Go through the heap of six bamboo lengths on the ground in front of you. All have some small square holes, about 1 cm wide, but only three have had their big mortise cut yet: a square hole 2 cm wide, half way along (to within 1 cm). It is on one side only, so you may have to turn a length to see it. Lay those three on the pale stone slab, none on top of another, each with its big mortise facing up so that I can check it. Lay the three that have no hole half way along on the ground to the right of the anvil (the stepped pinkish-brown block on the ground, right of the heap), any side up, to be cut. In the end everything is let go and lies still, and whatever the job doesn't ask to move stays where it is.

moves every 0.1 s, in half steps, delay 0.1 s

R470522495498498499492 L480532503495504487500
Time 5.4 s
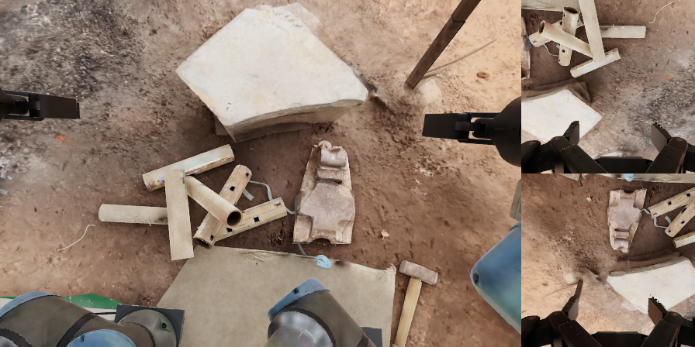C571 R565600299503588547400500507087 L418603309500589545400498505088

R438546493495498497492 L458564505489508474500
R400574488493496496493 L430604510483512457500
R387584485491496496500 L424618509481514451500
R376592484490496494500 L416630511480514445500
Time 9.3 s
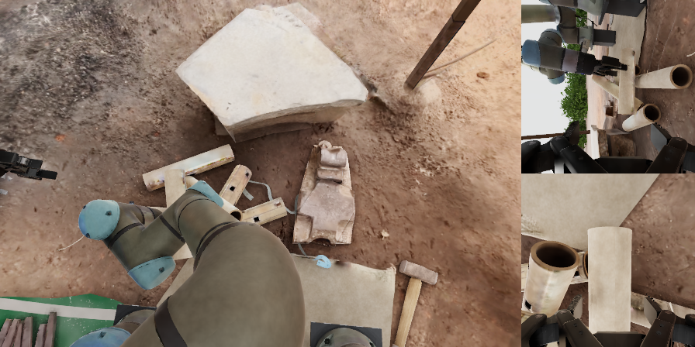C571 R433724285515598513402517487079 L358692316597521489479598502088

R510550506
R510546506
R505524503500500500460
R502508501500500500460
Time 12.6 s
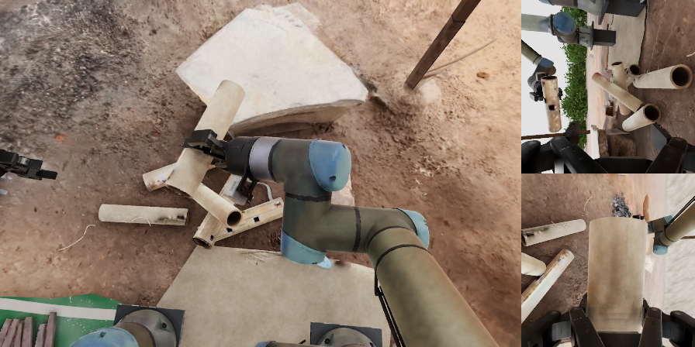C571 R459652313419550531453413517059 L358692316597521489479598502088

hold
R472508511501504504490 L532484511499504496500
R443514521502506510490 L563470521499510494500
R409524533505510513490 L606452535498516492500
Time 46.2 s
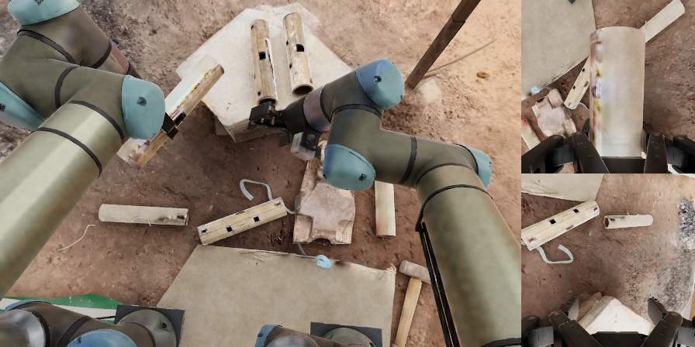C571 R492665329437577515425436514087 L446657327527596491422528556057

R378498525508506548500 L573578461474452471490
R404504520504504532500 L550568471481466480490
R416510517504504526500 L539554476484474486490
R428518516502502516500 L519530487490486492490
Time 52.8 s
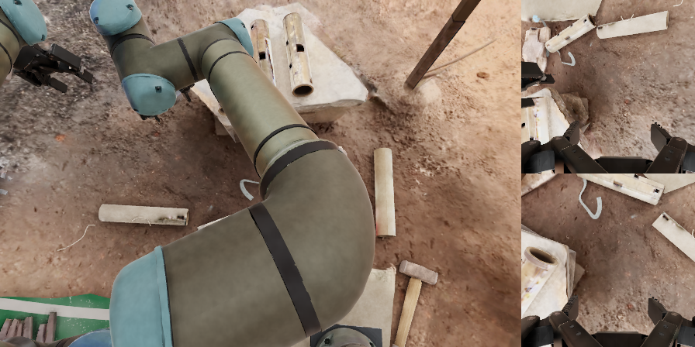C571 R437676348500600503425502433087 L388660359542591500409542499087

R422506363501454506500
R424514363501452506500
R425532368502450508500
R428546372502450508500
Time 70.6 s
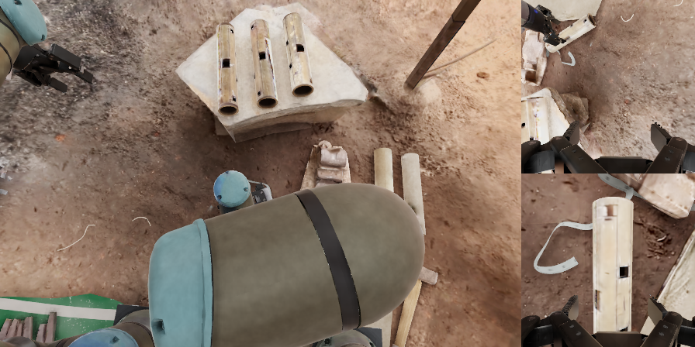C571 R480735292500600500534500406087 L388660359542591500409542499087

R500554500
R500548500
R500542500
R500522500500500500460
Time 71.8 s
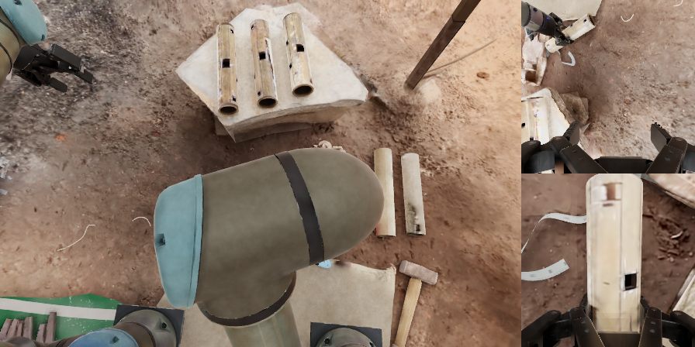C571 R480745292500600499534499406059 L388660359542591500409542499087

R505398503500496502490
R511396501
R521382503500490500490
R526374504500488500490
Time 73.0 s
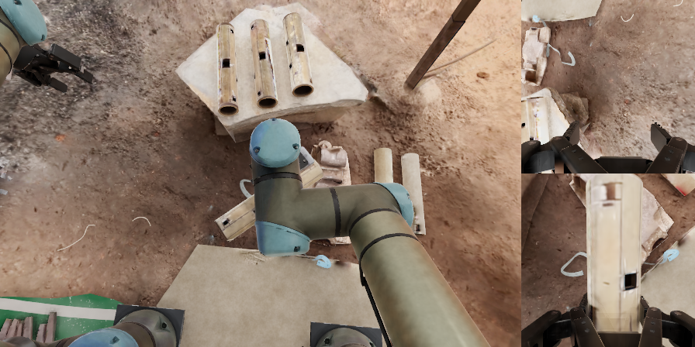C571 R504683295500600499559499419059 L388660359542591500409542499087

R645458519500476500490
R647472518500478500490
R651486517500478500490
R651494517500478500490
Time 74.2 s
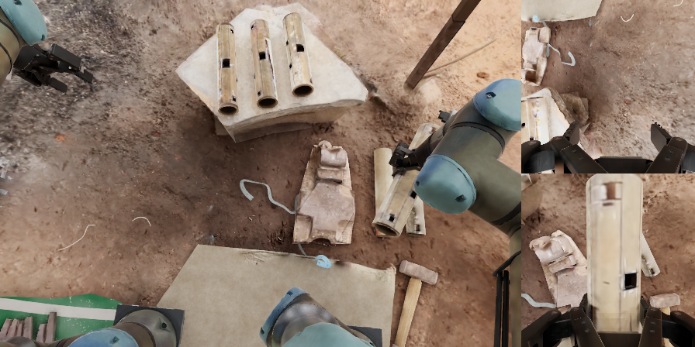C571 R584675305500600499587500450059 L388660359542591500409542499087

R647534516500476500490
R643548517500476500490
R630576514500474500490
R619590515500474500490
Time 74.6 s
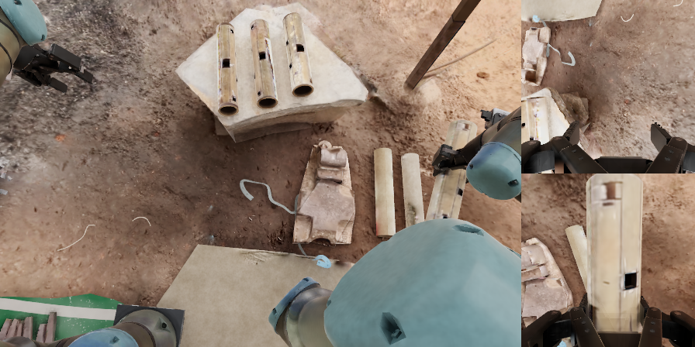C571 R610681308500600499593500463059 L388660359542591500409542499087

R596616511500474500490
R579628509500476500490
R557640504500478500490
R549640504500480500490
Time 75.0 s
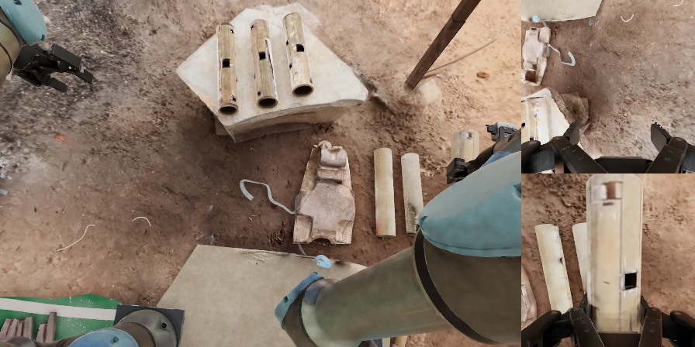C571 R627702310500600500598500478059 L388660359542591500409542499087

R538628505500484500490
R534616504500486502490
R523594502499490502490
R519582501500492500490
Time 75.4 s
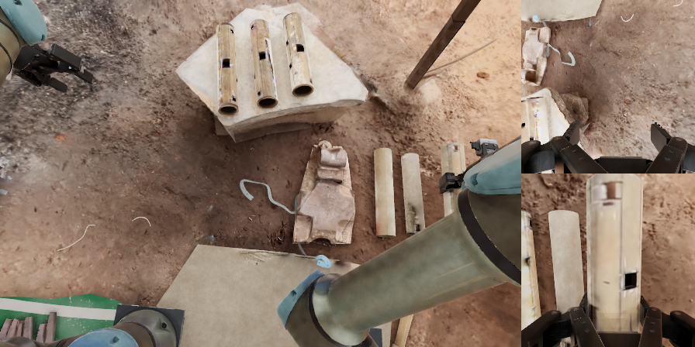C571 R633724310500600499599500488059 L388660359542591500409542499087

R511572503
R509572502500496500490
R504562499
R502552500
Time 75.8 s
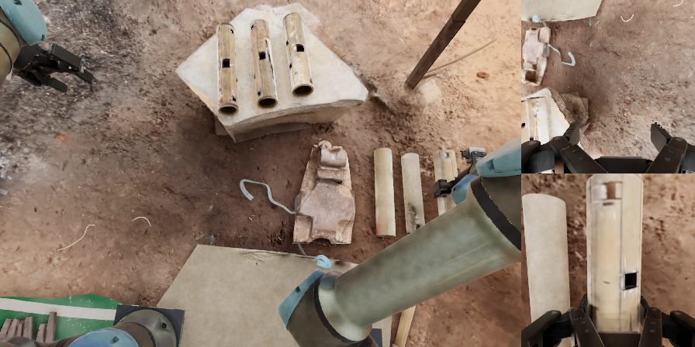C571 R636737311500600499600500491059 L388660359542591500409542499087

R500530500500500500519
R500518500500500500519
R500504500500500500519
R500504500500500500512
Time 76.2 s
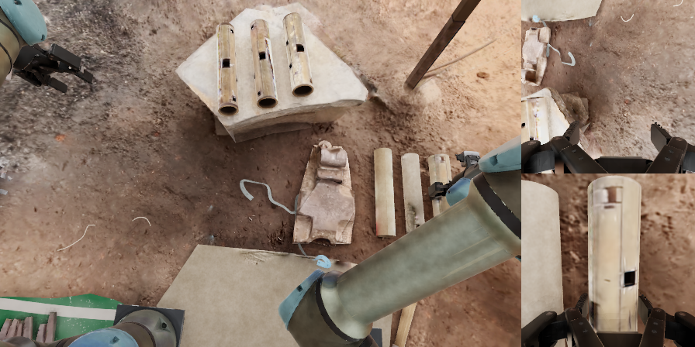C571 R636742311500600499600500492072 L388660359542591500409542499087

hold
hold
hold
R500470500
R500438500
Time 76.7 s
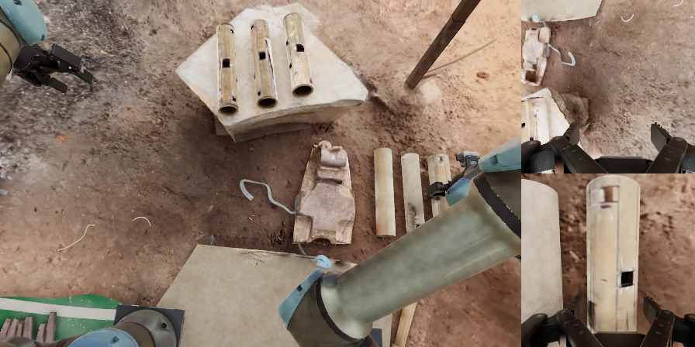C571 R636742310500600499600500492078 L388660359542591500409542499087

R500394492500500500509
R500378484500500500509
R499380471500500500508
R498394468
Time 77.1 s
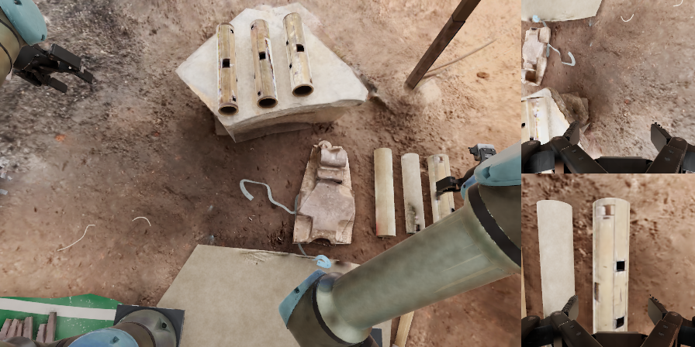C571 R636725309500600499600500492087 L388660359542591500409542499087

R496418468
R497432474
R498464484
R500484492
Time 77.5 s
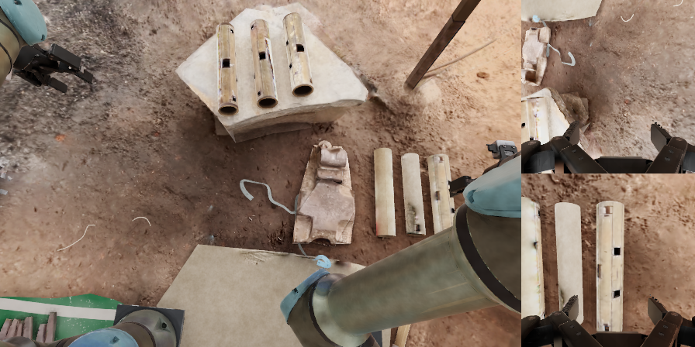C571 R635711304500600499600500492087 L388660359542591500409542499087

hold
hold
hold
hold
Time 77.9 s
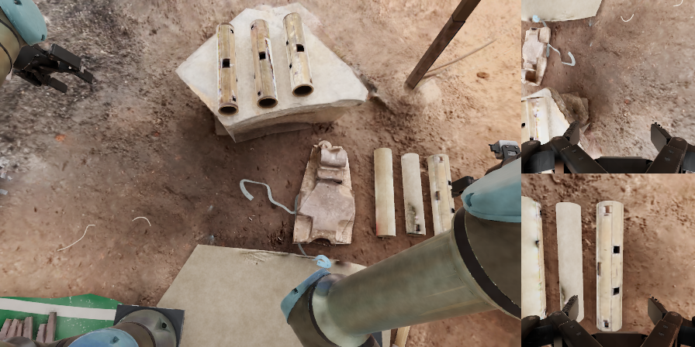C571 R635710303500600499600500492087 L388660359542591500409542499087

hold
hold
hold
hold
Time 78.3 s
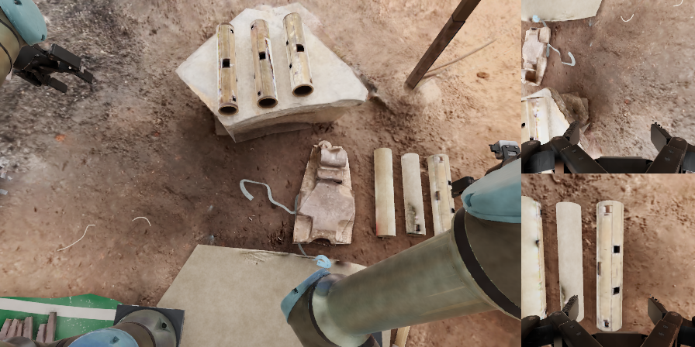C571 R635710303500600499600500492087 L388660359542591500409542499087

hold
hold
hold
hold
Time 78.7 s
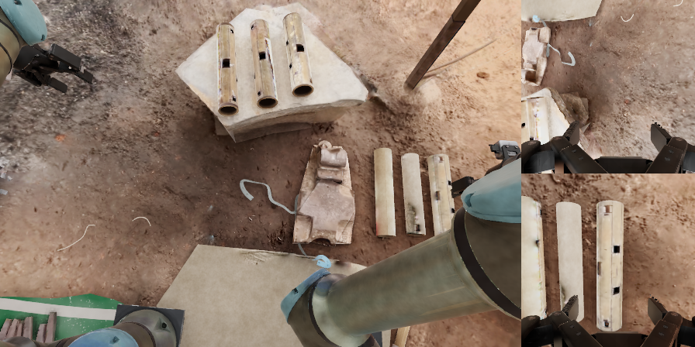C571 R635710303500600499600500492087 L388660359542591500409542499087

done
